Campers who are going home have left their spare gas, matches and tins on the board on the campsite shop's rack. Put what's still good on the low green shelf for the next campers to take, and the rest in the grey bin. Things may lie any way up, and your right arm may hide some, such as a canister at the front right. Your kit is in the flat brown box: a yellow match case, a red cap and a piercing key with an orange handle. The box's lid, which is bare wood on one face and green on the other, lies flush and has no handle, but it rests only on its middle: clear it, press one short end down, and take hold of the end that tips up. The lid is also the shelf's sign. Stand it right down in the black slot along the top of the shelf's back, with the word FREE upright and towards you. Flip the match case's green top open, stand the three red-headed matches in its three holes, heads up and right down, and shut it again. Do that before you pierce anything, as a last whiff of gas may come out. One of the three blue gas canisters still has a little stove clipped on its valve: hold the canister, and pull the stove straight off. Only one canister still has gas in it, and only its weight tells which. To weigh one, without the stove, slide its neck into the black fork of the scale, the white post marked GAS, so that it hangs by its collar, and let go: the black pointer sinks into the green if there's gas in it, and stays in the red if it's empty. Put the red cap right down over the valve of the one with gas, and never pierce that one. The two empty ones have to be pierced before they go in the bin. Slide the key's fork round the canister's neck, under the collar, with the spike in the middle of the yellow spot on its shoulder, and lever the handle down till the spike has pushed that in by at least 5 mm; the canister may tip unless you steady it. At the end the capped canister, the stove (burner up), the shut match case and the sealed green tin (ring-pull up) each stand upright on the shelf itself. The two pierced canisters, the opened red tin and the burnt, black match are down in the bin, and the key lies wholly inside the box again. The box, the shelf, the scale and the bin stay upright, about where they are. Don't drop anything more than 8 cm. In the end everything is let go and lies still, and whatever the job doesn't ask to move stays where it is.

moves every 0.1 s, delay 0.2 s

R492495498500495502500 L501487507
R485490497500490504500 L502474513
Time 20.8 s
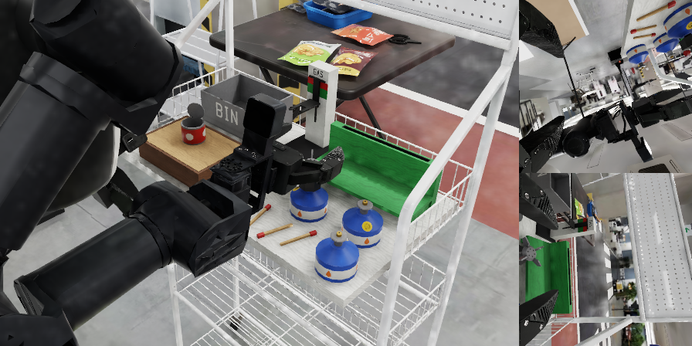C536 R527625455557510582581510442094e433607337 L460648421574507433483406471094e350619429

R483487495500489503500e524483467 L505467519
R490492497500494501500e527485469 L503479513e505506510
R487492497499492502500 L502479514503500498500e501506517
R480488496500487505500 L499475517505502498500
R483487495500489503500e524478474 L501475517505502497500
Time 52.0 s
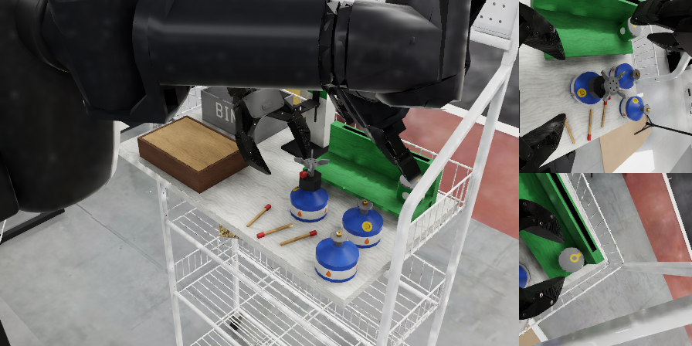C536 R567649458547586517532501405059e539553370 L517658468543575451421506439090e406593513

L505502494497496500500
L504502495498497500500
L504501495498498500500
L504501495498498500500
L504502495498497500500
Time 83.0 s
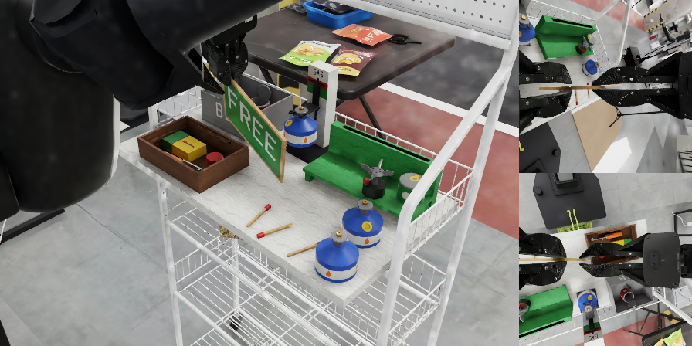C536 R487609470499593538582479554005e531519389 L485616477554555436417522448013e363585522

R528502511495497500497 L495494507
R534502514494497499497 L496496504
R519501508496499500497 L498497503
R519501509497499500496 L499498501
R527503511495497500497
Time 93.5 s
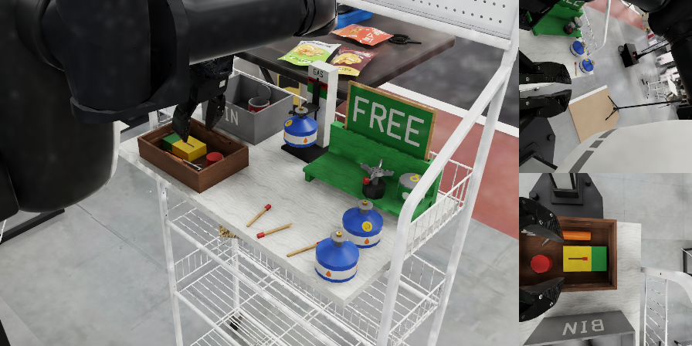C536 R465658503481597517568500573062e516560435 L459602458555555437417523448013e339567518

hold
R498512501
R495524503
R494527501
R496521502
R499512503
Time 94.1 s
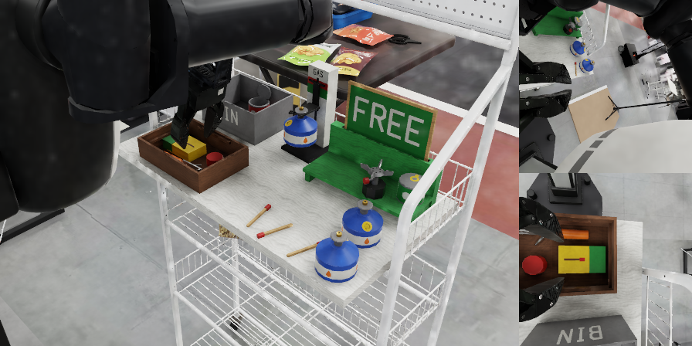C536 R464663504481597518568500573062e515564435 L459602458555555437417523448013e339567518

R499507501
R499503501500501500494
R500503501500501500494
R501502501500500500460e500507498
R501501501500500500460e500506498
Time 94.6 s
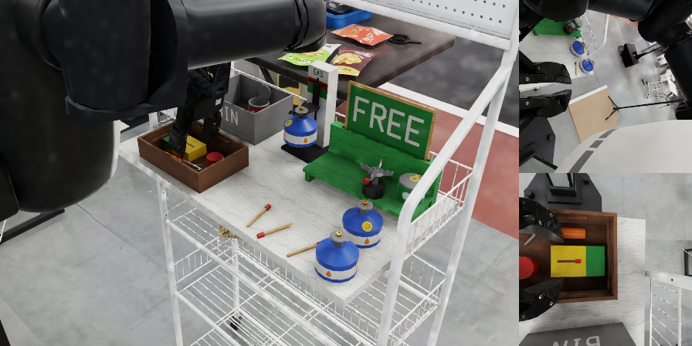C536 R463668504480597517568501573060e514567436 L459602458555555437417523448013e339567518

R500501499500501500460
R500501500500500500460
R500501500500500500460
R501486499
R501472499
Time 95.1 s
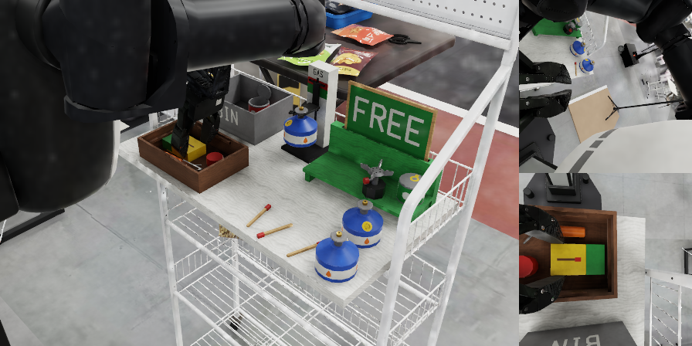C536 R463668505480596518568500573052e514568435 L459602458555555437417523448013e339567518

R502465502504500503490
R502468500506500506490
R503475493508501510490
R500476492510501514490
R502480488510501515490
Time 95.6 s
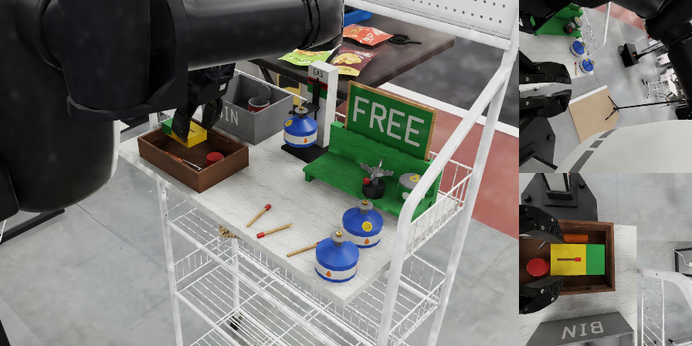C536 R464656503474594522569502572052e520564429 L459602458555555437417523448013e339567518

R501480488511501516490
R501480488511501516490
R502480488511501515490
R501480488511501515490
R502481487511501516490
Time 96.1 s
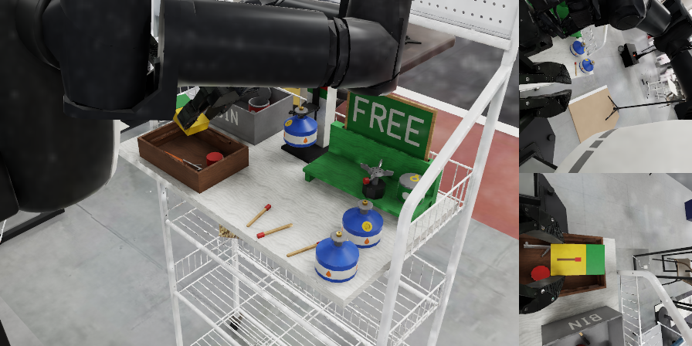C536 R465645497450577539570509571052e534567404 L459602458555555437417523448013e338567517

R503481487511501516490 L494506510492498498511
R504482488510502515490 L487511520485495496511
R504481488510502515490 L482521528482493499519
R503481488511502515490 L482520525482494499514
R505483488511502515490 L483520526482493499520
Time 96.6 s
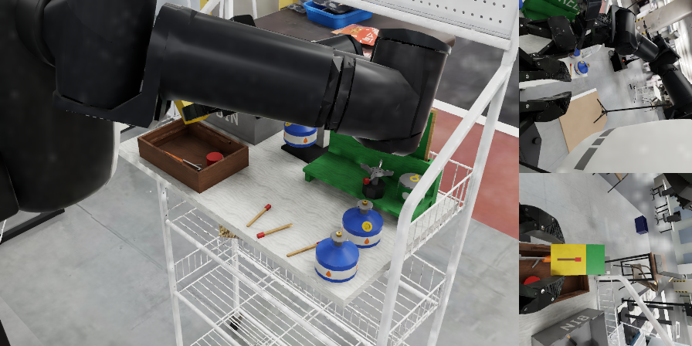C536 R467635491432550553568516572052e537573380 L456603463560542431420520443023e332563514

R506484488510502515490 L483519526482493498515
R507484488510502514490 L483519525482494498525
R506483488510502514490 L483519525482494498520
R506485489509502514490 L488516523482494497513
R505487489509502513490 L493516522482494498505
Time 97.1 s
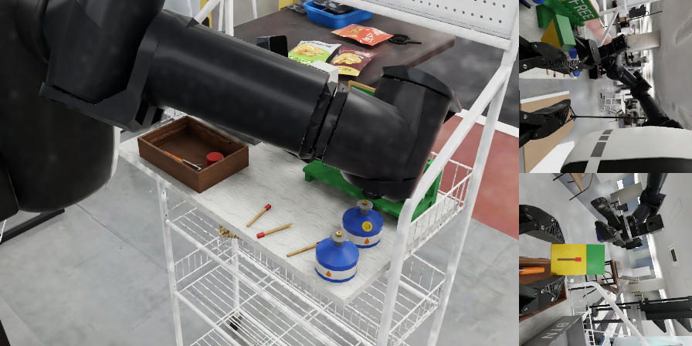C536 R468624485423517562564520574052e535578368 L447610475569514429428503431052e328564510

R504492492506501509490 L510511518483494497500
R502496494503501506490 L525506514485495497500
R501496498502500502490 L518501506491497498500
L516500504495498499500
L520499504495498499500
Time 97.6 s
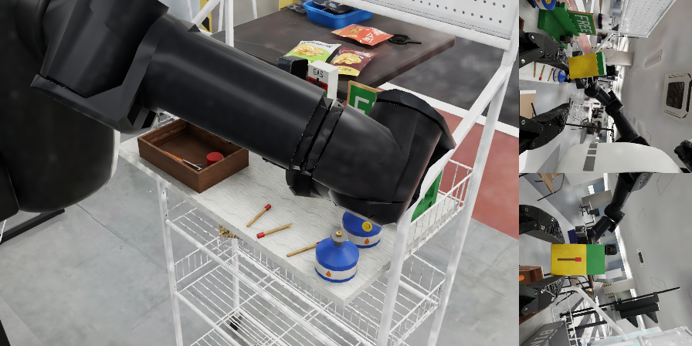C536 R470619481424496565562524575052e532582364 L451615484575490435434486426061e332578510

L521498503495498498500
L517498503496499498500
L513499503497499499500
L509498503498499499500
L508499502
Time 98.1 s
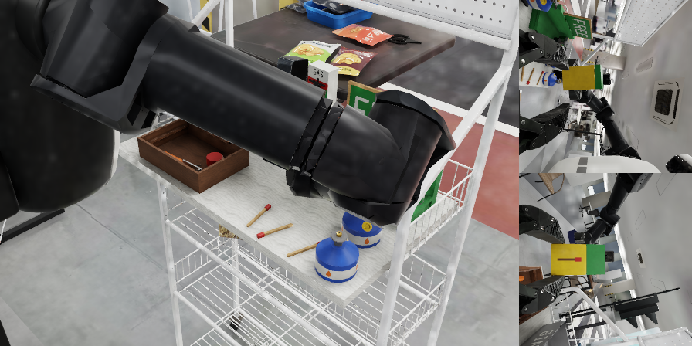C536 R470618481424496565562524575052e532582364 L459615485577483438436480426061e337586510

L508499502498499499500
L508499503
L507500502498499500500
L507499502
L505499501
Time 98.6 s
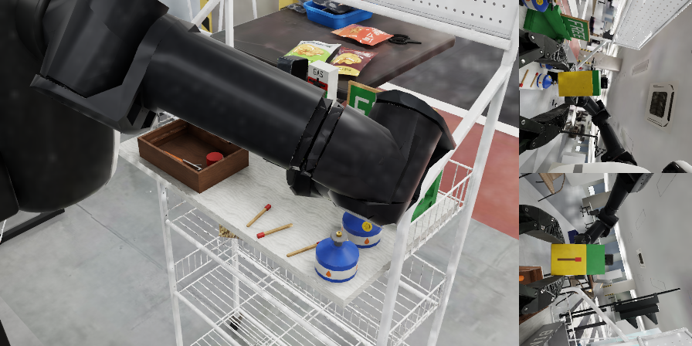C536 R470618481424496564562523575052e532582364 L463615486578479440437478426061e340589509

L502499502
L501500502
hold
hold
hold
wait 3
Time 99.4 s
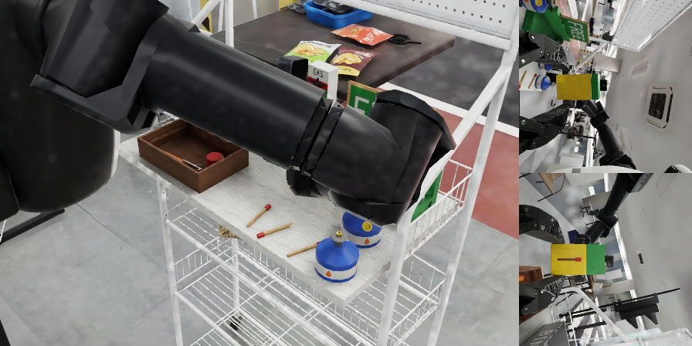C536 R470618481424496564562523575052e532582364 L465615486578479441437477425061e341590509

L507498494
L513496489499500499500
L513494488
L509497491
L507498493
L506498493
L506498494
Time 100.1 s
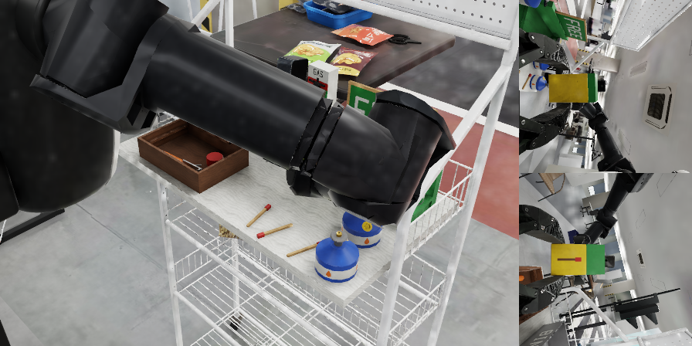C536 R470618481424496564562523575052e532582364 L470613483578478441437477425061e343592509

L506498494
L505498494
L503498496
L503499497
L503499496
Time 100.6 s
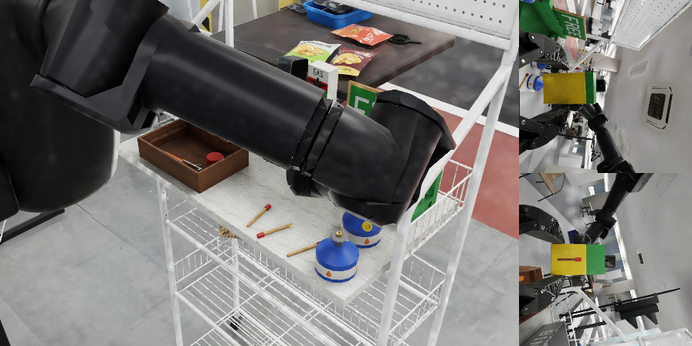C536 R470618481424496564562523575052e532582364 L473612481578478441437477425061e345594509

L502499496
L501500498
L500500499500500500460
L500500499500500500460
L500500499500500500460
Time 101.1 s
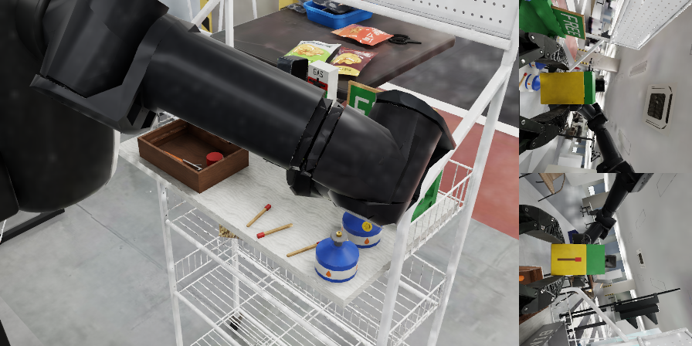C536 R470618481424496564562523575052e532582364 L474612480578478441437477426057e345594509

L500500499500500500460
L500500500500500500460
L500500500500500500460
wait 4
R500500500500500500514
R500500500500500500510
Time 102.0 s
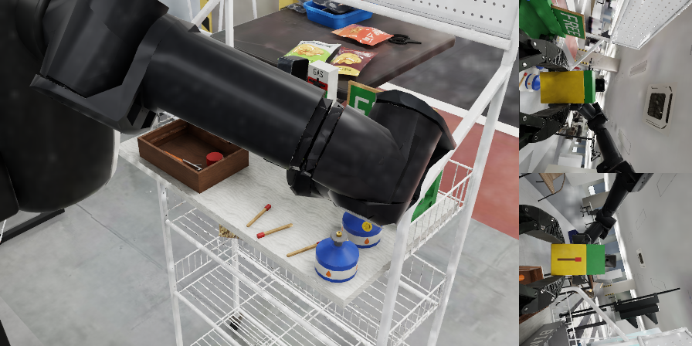C536 R470619481424496564562523575052e532582364 L474612480578478441437477426052e345594509

R500500500500500500508
hold
hold
hold
hold
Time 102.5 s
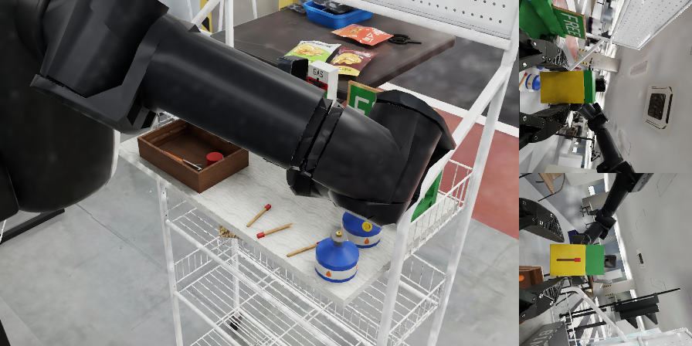C536 R470618481424496564562523575061e532582364 L474612480578478441437477425052e345594509

R510501491
R521502482
R522503484
R516503489
R517496495499502508500
R524491499498504516500
R525491500498504518500
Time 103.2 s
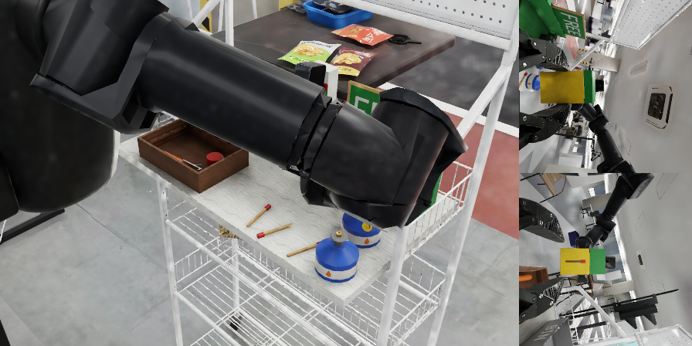C536 R478618474424494564561525575061e532580360 L474612480578478441437477426052e345594509

R524490500498504518500
R522491500498503517500 L511501496493497502490
R520492500498503516500 L521503492487495503490
R514495501498502510500 L521504486485496502490
R508498500499501505500 L518504489487496502490
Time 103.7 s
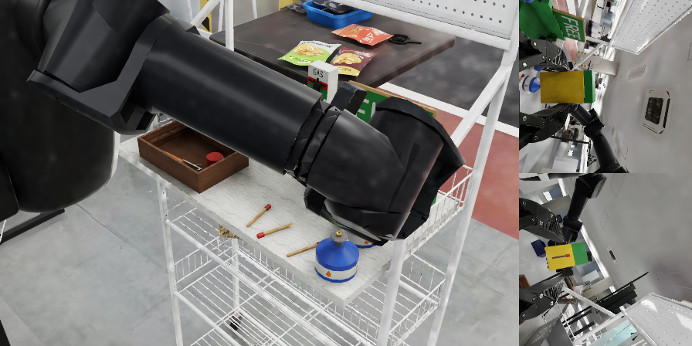C536 R489611474433472569554546570061e531582359 L477612480580476445440472425052e346596509

R506498500500501504500 L515504492490497502490
R504500500 L507502495495499501490
L506502496496499501490
L507503497495498501490
L507503495494498501490
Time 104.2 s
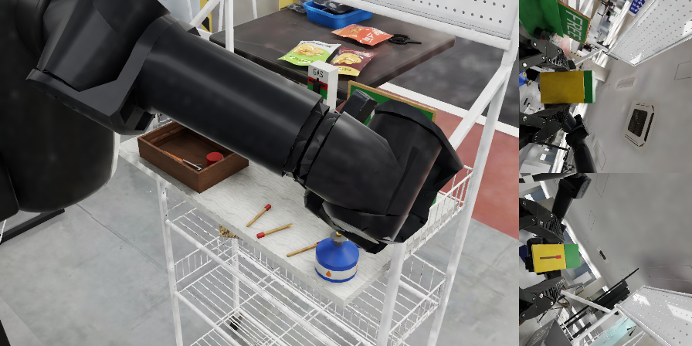C536 R493610474437467570550552569061e530583359 L485613476583469454445458428052e351603505

L506503496495499501490
L506501496495499501490
L507502496495498501490
L506502495495499501490
L503502497
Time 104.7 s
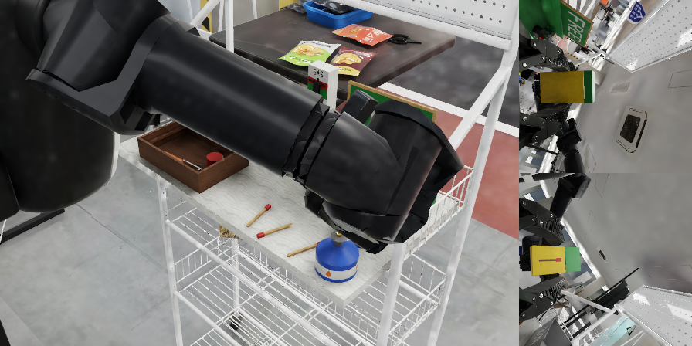C536 R493610474437467571551552569061e530583359 L489613475585466460448452430052e353606503

L501502499
hold
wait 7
R494497506
R489494513499500499500
R486491515
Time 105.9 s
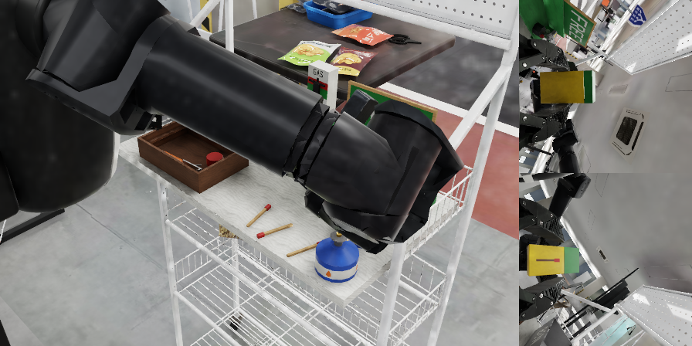C536 R493610475437468571551552569061e531583359 L490614474585465461448449431052e354608502

R487490515
R489493511
R493495507500499499500
R497497503500500499487
R499497502501500499487
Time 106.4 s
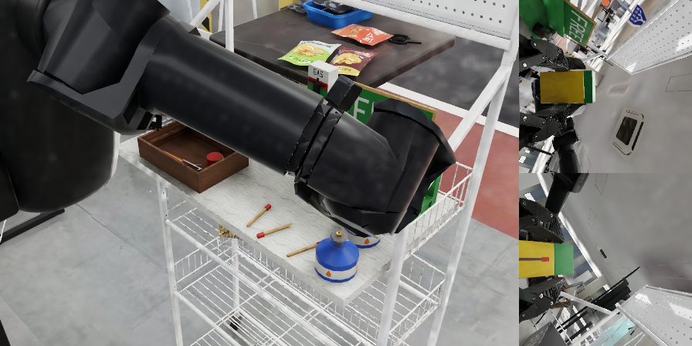C536 R487608481437469571551553568061e531584362 L490614474585465461448449431052e354608502

R499498500500500499490
hold
hold
hold
R499498501497496495506 L498501500505504505490
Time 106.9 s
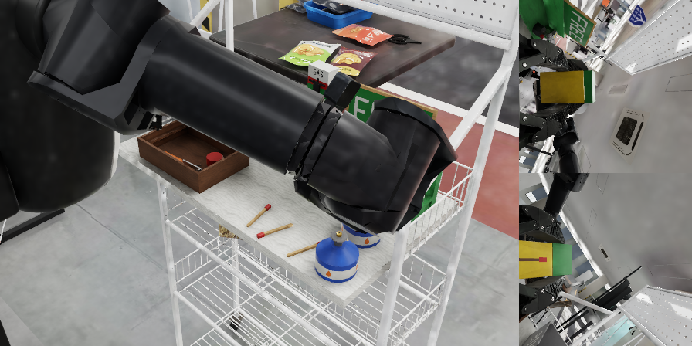C536 R487607482437470571551552568052e531583362 L490614474586465461448449431052e354607502

R499498502492492490500 L496503500509508510490
R499495503492490487500 L495500502510509511490
R499494502492490487500 L495499502510509511490
R500495502491491488500 L495500502510510511490
R500494503492491488500 L496499503510510511490
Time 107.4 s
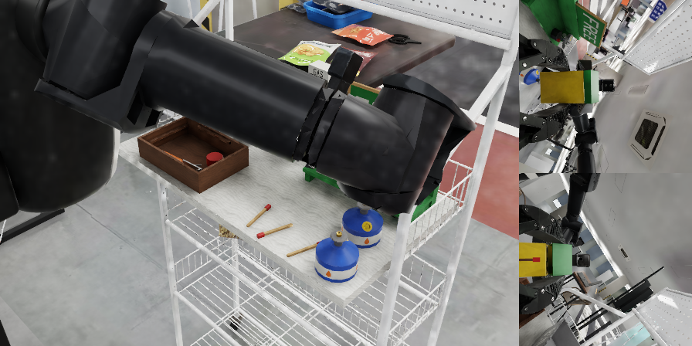C536 R486608482426488566551553568052e534577363 L488616474585483450449448432052e352599509

R499494503492491488500 L495498504511509511490
R499494504492491488500 L495498504511509511490
R500495504492491488500 L496498504510509511490
R500495504492491488500 L497497505510509511490
R500495504492491488500 L496497505510509511490
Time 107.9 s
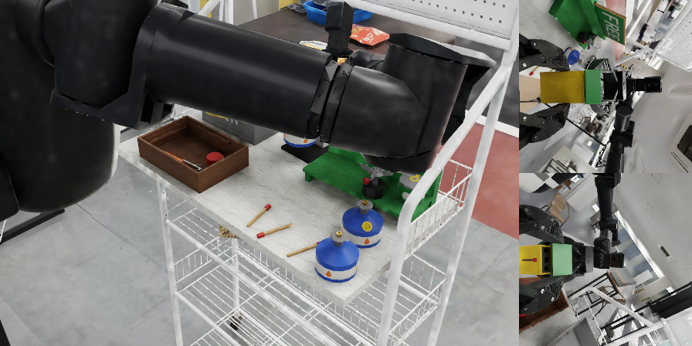C536 R485608482416516551551553567052e537568369 L485618474575511435448448432052e353587518

R500495504492491488500 L497497505511509511490
R500495504492491488500 L497497505511510511490
R500495504492491488500e502475531 L497496506510510511490
R500496503491491488500e500474533 L497497505510509511490e532489509
R500497503491491487500 L498497505510509511490e534488508
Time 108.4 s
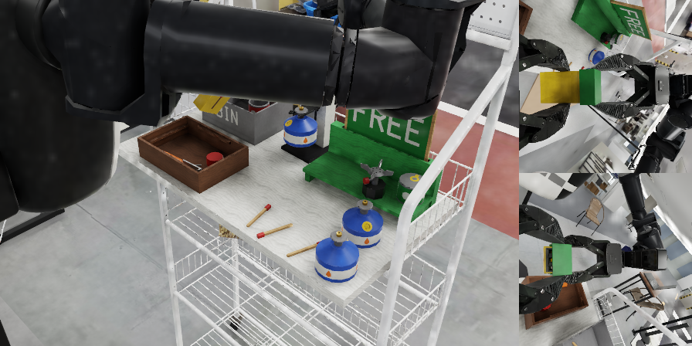C536 R485608483415543531551553568052e539559382 L482618476557539427448448432052e363579524

R500497504492491488500 L498496506510509511490
R500497504492491488500 L498496506510509511490
R499498503491491488500 L498497505510510512490
R499498503491491488500 L498497505510510512490
R500497503495495493514 L500497503506505506490
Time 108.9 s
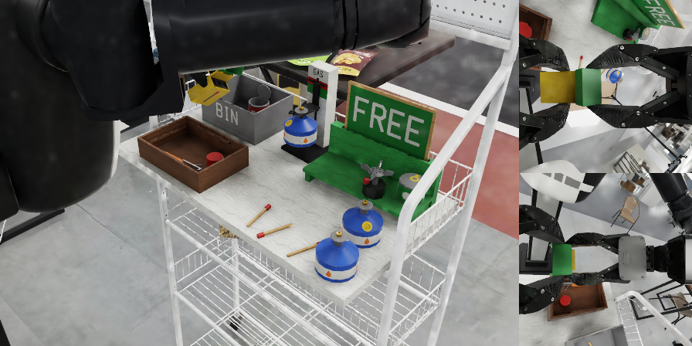C536 R484608483424565507551553568052e537548399 L480618478533561428448448432052e380571528

R500497502499499498513 L502498502
R502500500500501500510
hold
hold
hold
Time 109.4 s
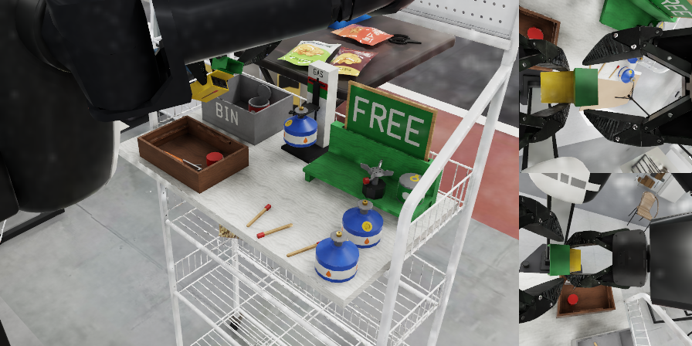C536 R484607484430571499552552568064e534542407 L479617479523569431447449432052e389565529

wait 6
R511491499
R521481498501498499500
R527484497503494497492
R524492492503491495492
R521507485503488493483
R520515481504484492486
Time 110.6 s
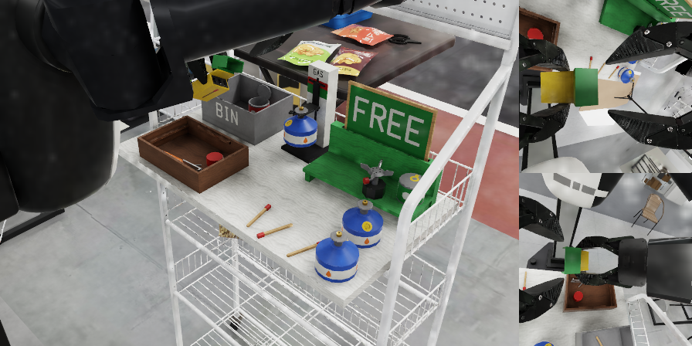C536 R492602482432573496548550572061e534539405 L479617479523569431447449432052e389565529

R516522478503484492480
R514525478503486493485
R510520482503489495491
R509521482502490495479
R511525480502488494481
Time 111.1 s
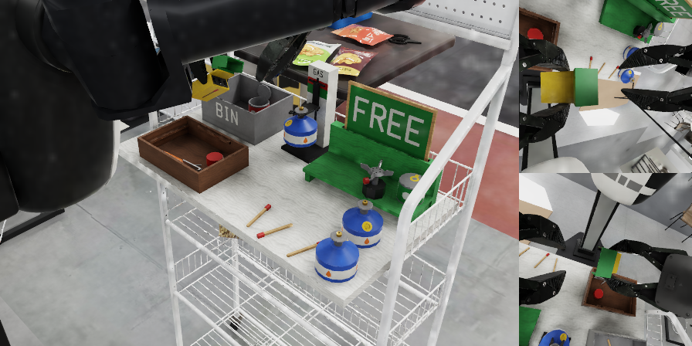C536 R501611473445582485534538586037e536540400 L479617479523569431447449432052e389565529

R510524481502489495486
R510524481502489495494
R512526480503487495500e502500490
R510524481502489495500e502500491
R512523481502489494500
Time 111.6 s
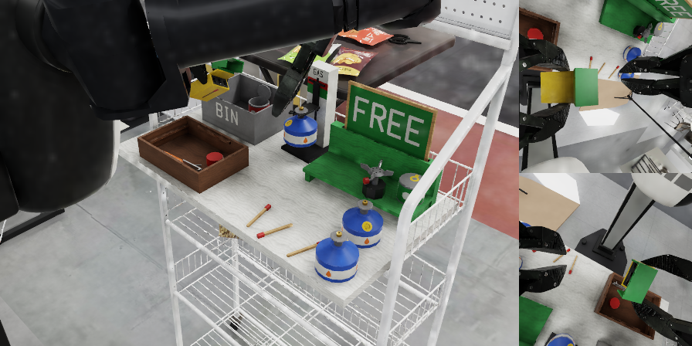C536 R508623463457588480519531593018e538542394 L479617479523569431447449432052e389565529

R512524481503487494500
R510524481502489495500
R509524481502489495500
R511525480503488495500
R510524480502489496500
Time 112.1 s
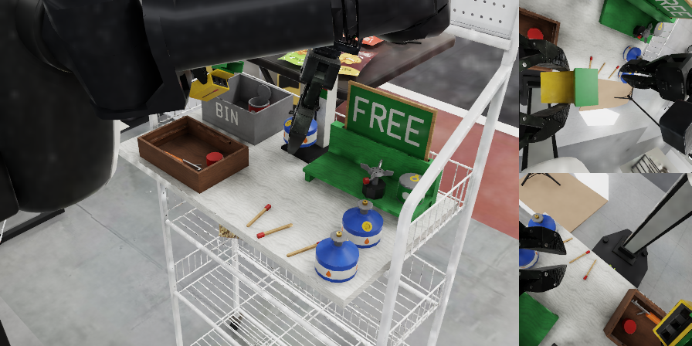C536 R515635454472593477503525597018e539544389 L479617479523569431447449432052e389565529

R510524480502489495500
R511526480503488494500
R509523481502489495500
R507520483501489495500
R507518486502489495500
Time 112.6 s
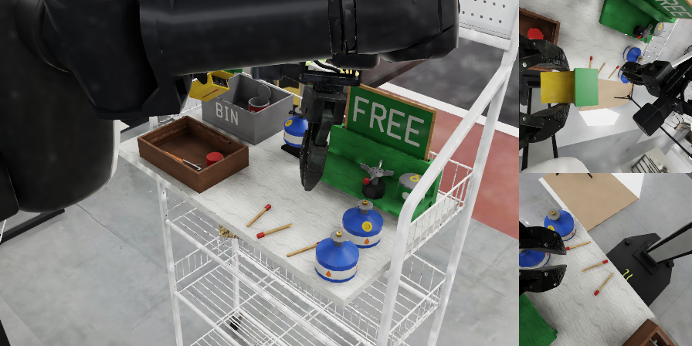C536 R521648445487597478485520597018e539547382 L479617479523569431447449432052e389565529

R505516487502491497500
R503512490501493497500
R502510492501493497500
R502508494501493497500
R502507494501494497500
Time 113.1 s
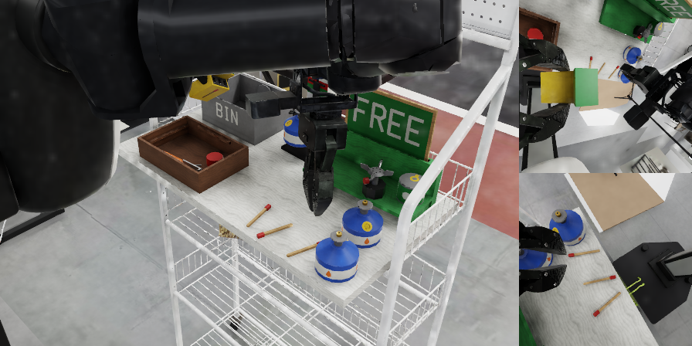C536 R525656439498598480470518594018e540549379 L479617479523569431447449432052e389565529

R501506495501494498500
R501506495501495498500
R501506496501495497500
R501506496501494497500
R500504497501496499500
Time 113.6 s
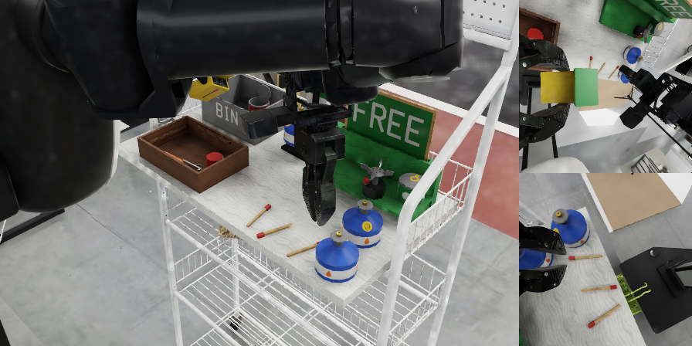C536 R526659437505598483462518591018e540550377 L479617479523569431447449432052e389565529

R499502498
Re500496503
Re500496504
hold
hold
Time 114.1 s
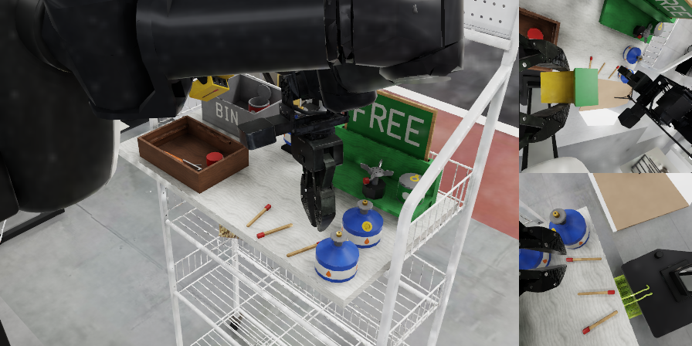C536 R526661436507598484458517589018e539549376 L479617479523569431447449432052e389565529

hold
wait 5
R501509499 L501499496493498497490
R502519497499499500500 L503497492487495494490
R502521494 L501500490484494494490
R502517495 L502499489484494493490
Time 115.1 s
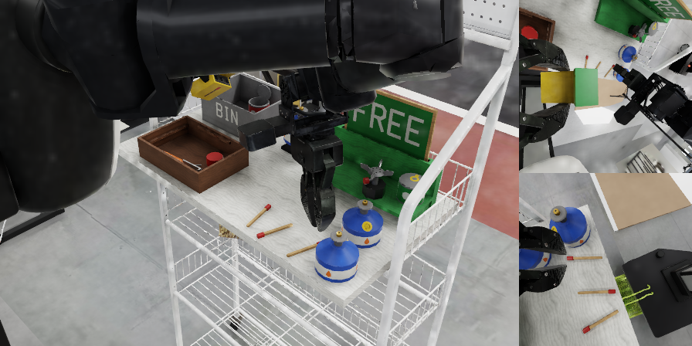C536 R527663436508599485458517589018e540549378 L481616479527563427447447434052e386567528

R502510497 L502499489484494493490
R502505498 L502499490484494493490
R501503499500500500494 L501499490484495493490
R501503499500500500494 L501499489484495493490
R500502498500500500484 L502499489484494493490
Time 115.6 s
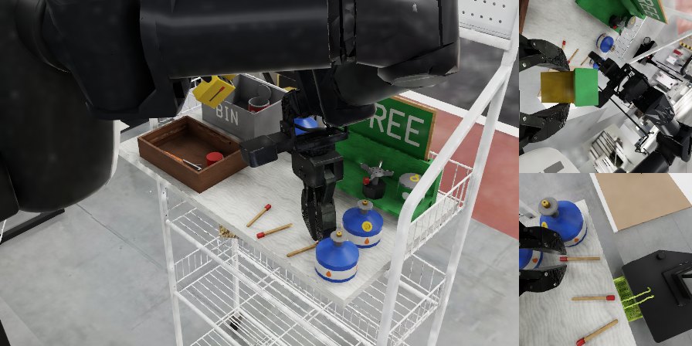C536 R527669435508598484457518589017e540552380 L483614474543536417445438444052e375579526

R500501499500500500487 L501500489484494494490
R500501499500500500493 L501500490485495494490
R500501499500500500494 L501499490486496494490
R499487501502499500494 L501500493490497496490
R497474503504498501494 L500501495493498498490e496514491
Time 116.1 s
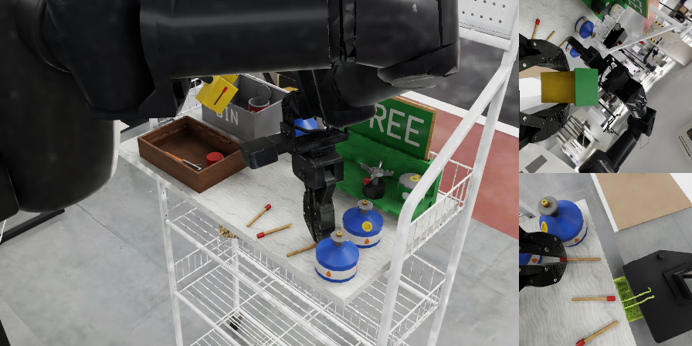C536 R527669435508598484457518588008e540551379 L484613470554506416441432456052e367589521

R495468511509495502494 L500499497496499499490e498509494
R492469515514493502494
R490471516516492502494
R488472517517492503494
R489471518517491503494
